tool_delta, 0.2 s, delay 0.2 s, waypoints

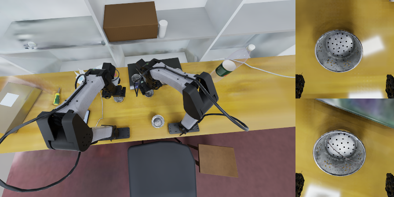R 8 617 266, -2 100 -2, 89 3 45, 93. L -215 604 224, 0 100 0, 100 0 1, 94. Camera 700, -1 95 32, 100 2 0

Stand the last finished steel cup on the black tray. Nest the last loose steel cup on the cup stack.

R504490509497500502501 L506490521500499499501
